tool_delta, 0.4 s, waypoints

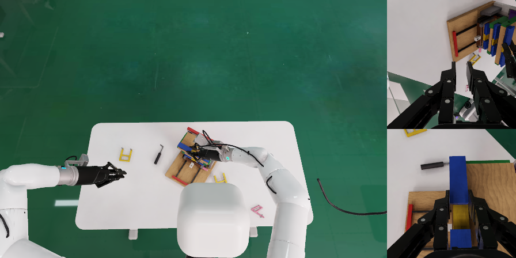R 0 1210 531, -64 68 37, 50 0 86, 24. L -288 1100 368, 54 79 29, 51 -58 63, 15. Camera 1393, 1 88 47, 100 -1 0

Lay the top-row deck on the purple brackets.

R490500508500500500476 L500500500500500500501
